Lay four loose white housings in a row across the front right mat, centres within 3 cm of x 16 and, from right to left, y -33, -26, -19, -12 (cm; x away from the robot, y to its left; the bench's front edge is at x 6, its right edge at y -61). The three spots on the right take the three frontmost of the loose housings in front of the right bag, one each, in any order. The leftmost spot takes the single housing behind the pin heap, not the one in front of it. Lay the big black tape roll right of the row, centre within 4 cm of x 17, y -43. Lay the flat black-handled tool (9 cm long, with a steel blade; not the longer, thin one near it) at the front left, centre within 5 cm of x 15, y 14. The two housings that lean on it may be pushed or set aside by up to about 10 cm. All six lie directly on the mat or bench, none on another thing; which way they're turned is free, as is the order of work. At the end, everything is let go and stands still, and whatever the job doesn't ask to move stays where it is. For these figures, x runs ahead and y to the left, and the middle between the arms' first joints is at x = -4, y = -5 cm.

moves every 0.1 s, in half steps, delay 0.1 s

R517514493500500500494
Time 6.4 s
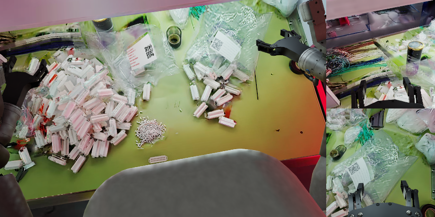C575 R575672347467561572592502540072e592658223 L413664327510524597599505488072e438658189

R536528488500500500494
R562548478494500497486
R576558472491498494489
R588568468476488486482
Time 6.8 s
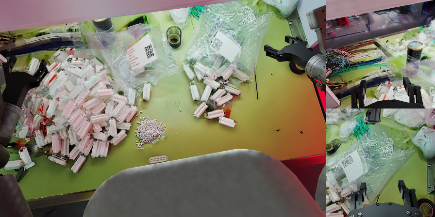C575 R586679343467563570591501542058e598655222 L413664327510524597599505488072e438658189

R595574465463482478487
R599572480460480471484
R591572489462480473490
R579562499467482476495
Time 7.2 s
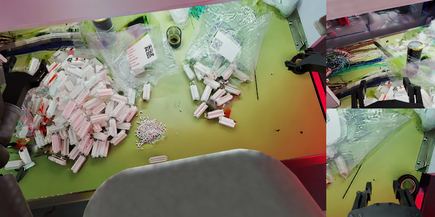C575 R604695338472585545584499554038e614645229 L413664327510524597599505488072e438658189

R566554503471484481500
R548538506478488486500e537450559
R537528506486492490500e527458545
R524514504493496493500
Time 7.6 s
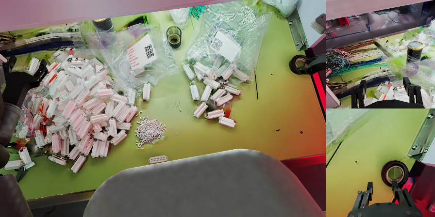C575 R615704338478593528578500562037e623636239 L413664327510524597599505488072e438658189

R508504501
hold
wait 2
R493520507
R486540512
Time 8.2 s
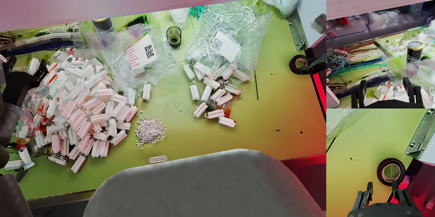C575 R616706339479594527578500562037e623635242 L413664327510524597599505488072e438658189

R482546513
R488540514
R490528511e493500517
R493520507e498496512
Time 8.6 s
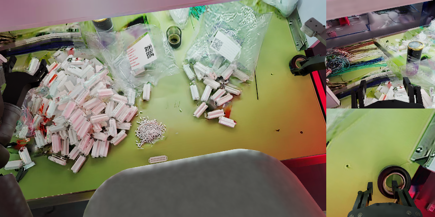C575 R612714341478594527579500562037e620637245 L413664327510524597599505488072e438658189

R502510502498500498462
R500502502498500498462
R500500502500500500476
R498500500500500500484
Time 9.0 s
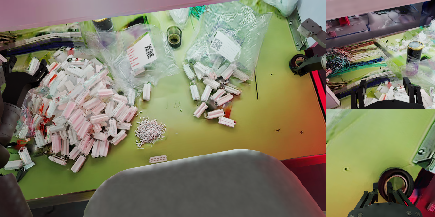C575 R613715342479594527578500562017e620637246 L413664327510524597599505488072e438658189

R500500500500500500484
R500500500500500500484
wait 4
R498472498
R499444496
R490438462502490500490
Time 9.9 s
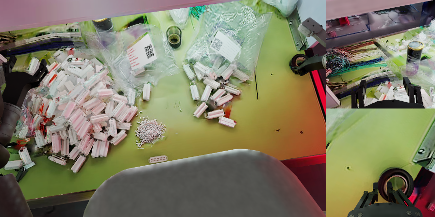C575 R612710341479594526579500562017e622635242 L413664327510524597599505488072e438658189

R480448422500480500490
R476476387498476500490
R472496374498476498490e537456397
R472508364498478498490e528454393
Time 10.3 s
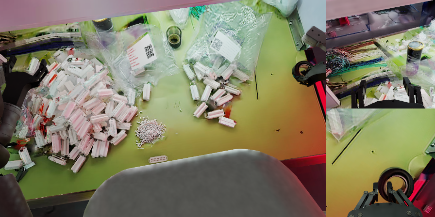C575 R607703322474594524568500573017e629629228 L413664327510524597599505488072e438658189

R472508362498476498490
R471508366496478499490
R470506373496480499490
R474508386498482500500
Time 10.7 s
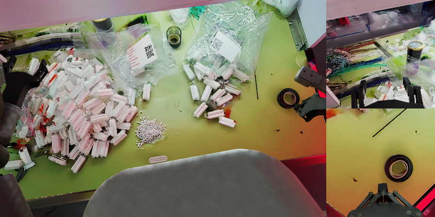C575 R601703297472594520555499583000e631622209 L413664327510524597599505488072e438658189

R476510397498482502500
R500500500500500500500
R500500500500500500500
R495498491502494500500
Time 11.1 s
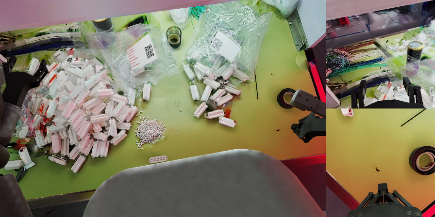C575 R599704289471594519550498587000e629619200 L413664327510524597599505488072e438658189

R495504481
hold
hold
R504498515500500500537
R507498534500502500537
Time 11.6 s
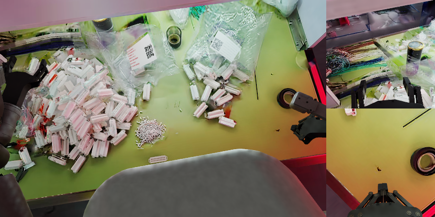C575 R599704288470594518549499587009e630619202 L413664327510524597599505488072e438658189

R511498555500502500528
R516498565498502500509
R518496566
R514496561500504500500
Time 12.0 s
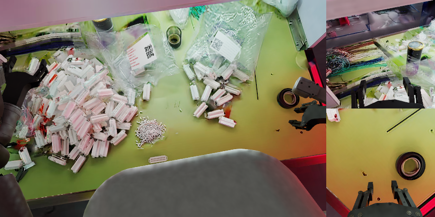C575 R602704299470594517551500586036e632620211 L413664327510524597599505488072e438658189

R510496548
R508498538e510490538
R503500519e509488522
R503500505
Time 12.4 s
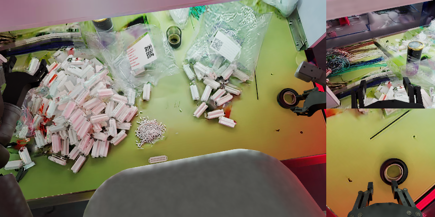C575 R604703307471594518552500585036e634620218 L413664327510524597599505488072e438658189

hold
hold
R493516505
R489534508
R487540508
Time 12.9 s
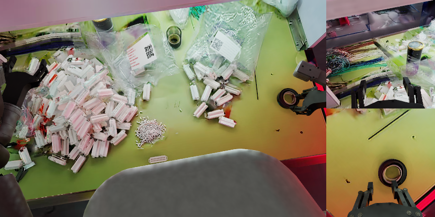C575 R603707308471594518552500585036e633621220 L413664327510524597599505488072e438658189

R486540510
R489534508
R491528507
R493520505
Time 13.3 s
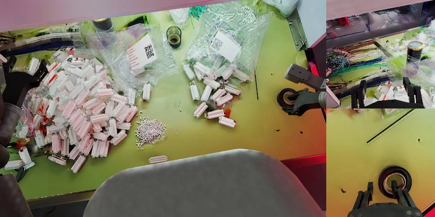C575 R600714309471594518552500585036e632624223 L413664327510524597599505488072e438658189

R493514503
R497506504500500498463
R500502502500500498463
R500500500500500500477
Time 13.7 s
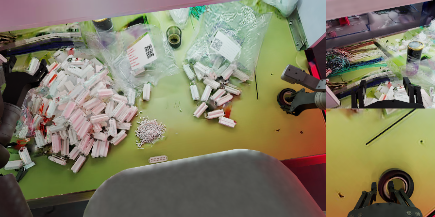C575 R600715309471594518552500585016e631626223 L413664327510524597599505488072e438658189

R498500500500500500484
R498500500500500500484
R500500500500500500484
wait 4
R500478498
R498454498
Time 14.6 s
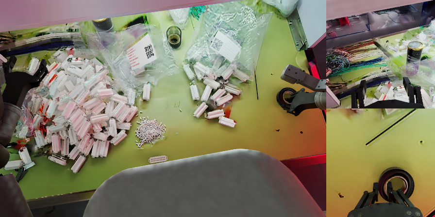C575 R600714309471594518552500585016e632624222 L413664327510524597599505488072e438658189

R495442469500498500490
R494442436500494500490
R493470408498492500490
R491494397498492500490
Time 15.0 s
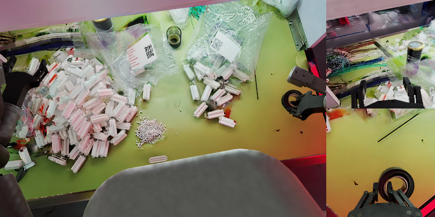C575 R599703299471594518549499587016e633618213 L413664327510524597599505488072e438658189

R490510399498494500490
R490512411500496500490
R494528436500496500490
R497542457
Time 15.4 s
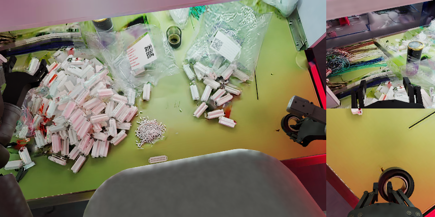C575 R597707282470594517546499589017e630615199 L413664327510524597599505488072e438658189

R498542475
R498538488
R500528500
R500518500
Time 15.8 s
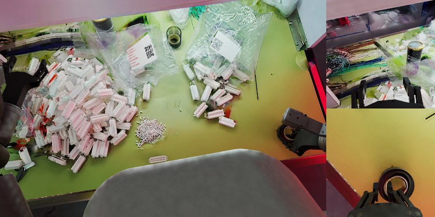C575 R596714279470594516546500589017e629616198 L413664327510524597599505488072e438658189

R500508502500498500521
R500502502500498500521
R500500502500500500517
hold
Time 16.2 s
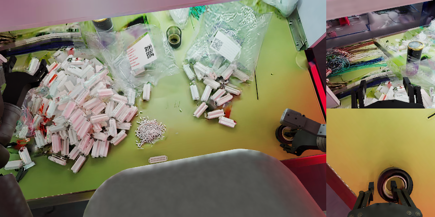C575 R596715279470594516545499589036e629617198 L413664327510524597599505488072e438658189

hold
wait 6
R498478500
R498454500
R469444515501496504500
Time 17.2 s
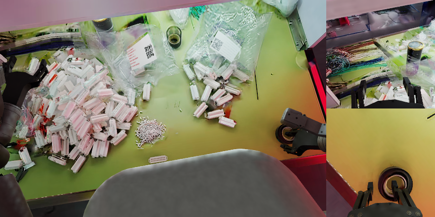C575 R596711279470594515545500589036e630616199 L413664327510524597599505488072e438658189

R441448525503492507500
R413466538507490507500
R396488544505490509500
R391496545505488509500
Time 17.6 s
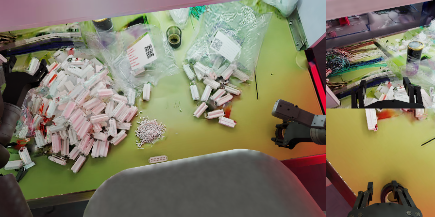C575 R580705285464592515541501591036e630619204 L413664327510524597599505488072e438658189

R395496548507488509500
R406496541505490509500
R421496538505492507500
R443498529505494505500
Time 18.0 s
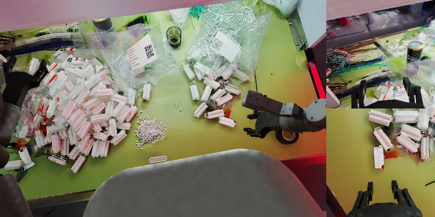C575 R561705292458590514534501594036e630626215 L413664327510524597599505488072e438658189

R456498521503496505500
R478498513
R493498507
hold
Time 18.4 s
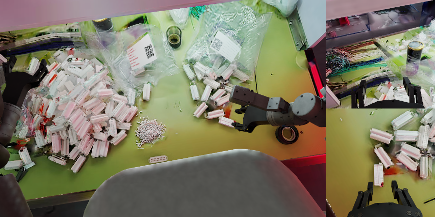C575 R556705295456589515533500595036e628630219 L413664327510524597599505488072e438658189

hold
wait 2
R495520493500504500500
R488542486500506500500
R484548489
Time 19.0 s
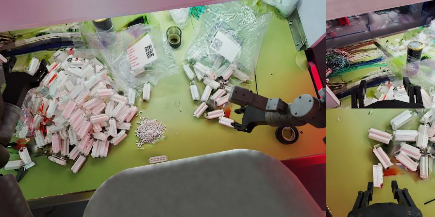C575 R555709294457589516535500594036e626632219 L413664327510524597599505488072e438658189

R482542499
R485528506
R489518504
R495508505502500500463
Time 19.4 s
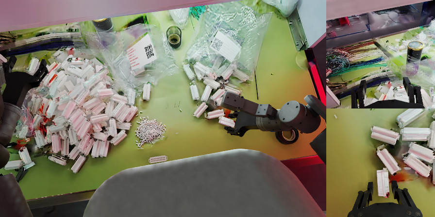C575 R552715294457589516535501594036e623636219 L413664327510524597599505488072e438658189

R499502504502500500463
R500500502500500500477
R500500502500500500482
R500500502500500500482
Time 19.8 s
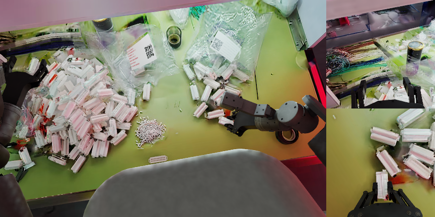C575 R552716294457589516535500594018e623636219 L413664327510524597599505488072e438658189

R500500500500500500482
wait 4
R502476500
R502454498
R527442486502484498490
R550442468500468500490
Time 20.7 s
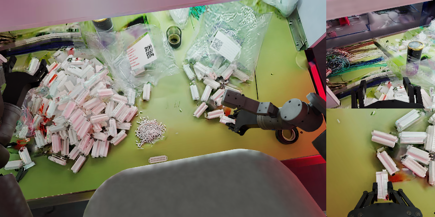C575 R553708293455588514530500595018e627631219 L413664327510524597599505488072e438658189

R574468457500460498490
R585494451501460496490
R583512449499466496490
R575518454498468498490
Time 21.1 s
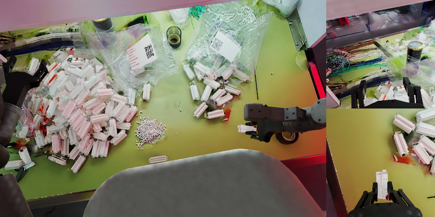C575 R568704284453588502502499600018e635617219 L413664327510524597599505488072e438658189

R554534466498472498490
R540544480498478498490
R518542491500488500490
R508536499
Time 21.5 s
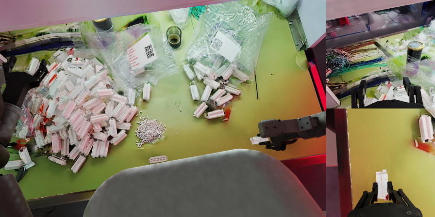C575 R576712278454589493485500599018e636614220 L413664327510524597599505488072e438658189

R500526500
R500518502
R500508502500500500519
R499502504500500500519
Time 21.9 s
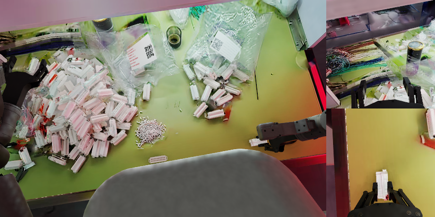C575 R576716278454589493485500599020e636616220 L413664327510524597599505488072e438658189

R500500502500500500515
hold
hold
hold
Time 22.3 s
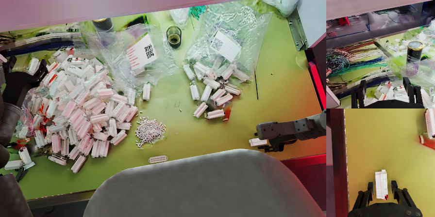C575 R576716278454589493485500599035e636615221 L413664327510524597599505488072e438658189

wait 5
R500474502
R497448504
R467444531502496498500
R439452551500494498500
R413468575502494500500
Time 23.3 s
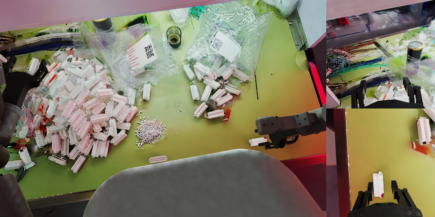C575 R570706282456589491484502599035e635617226 L413664327510524597599505488072e438658189

R400486589504494501500
R405490584506494501500e454568584
R417490575506494501500e458544582
R442494555
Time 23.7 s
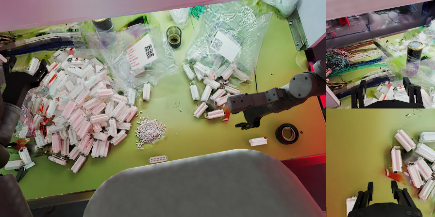C575 R553705297457590491481501598035e628629239 L413664327510524597599505488072e438658189

R455494541
R478496523e491500529
R492498509e503490517
R503500505
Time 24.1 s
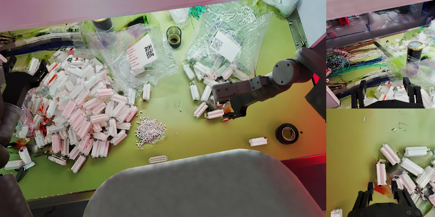C575 R547705302457590491480500598035e624632246 L413664327510524597599505488072e438658189

hold
hold
R492514499
R483528493
R478536488
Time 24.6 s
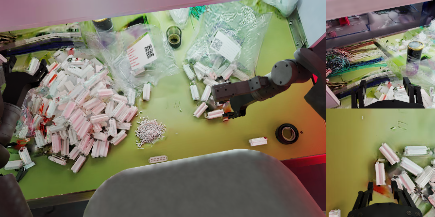C575 R546707302457590492480499598035e624632247 L413664327510524597599505488072e438658189

R478538488e492504513
R483534491e495498515
R490528496
R490518498
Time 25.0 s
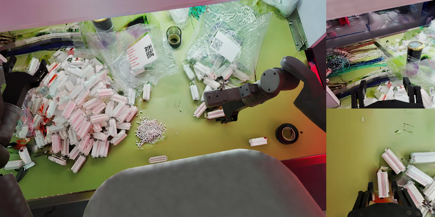C575 R542714300457590491480500598035e622634248 L413664327510524597599505488072e438658189

R492512499
R496506501500498500464
R498502502500498500464e501494508
R498500500500500500477e503494507
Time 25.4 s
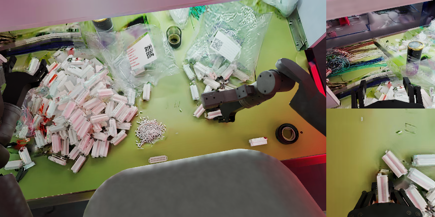C575 R541716300457590491480500598018e621634249 L413664327510524597599505488072e438658189

R502500502502500500482
R500498500500500500482
R498498498500500500482
hold
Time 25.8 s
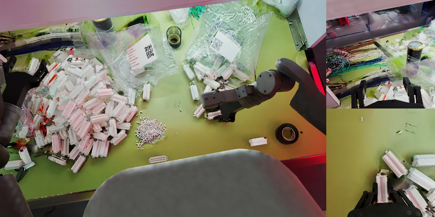C575 R541716300457590491480500598018e621634249 L413664327510524597599505488072e438658189

hold
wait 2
R502478500
R502454498
R516442476
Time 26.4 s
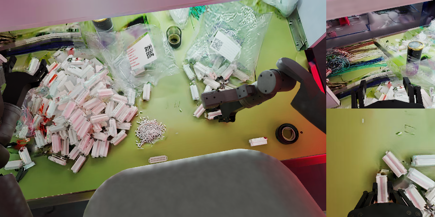C575 R542711300457590491480500598018e624631247 L413664327510524597599505488072e438658189

R528440452500502500490
R544468428500504500490
R550494417500504500490e557414451
R550512415
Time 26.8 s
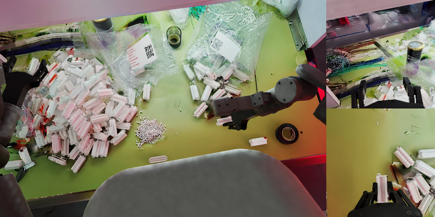C575 R549704288456589494483499599018e632619241 L413664327510524597599505488072e438658189

R545516424498502498490
R531530444
R521544459496502499490
R510544477
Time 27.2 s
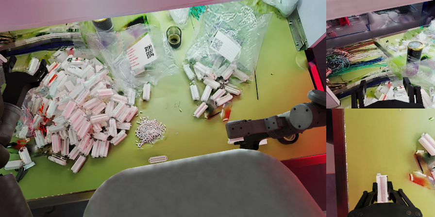C575 R556709277456590494485499599018e637610237 L413664327510524597599505488072e438658189

R504540488
R501528496
R500518498
R498508500502500500519
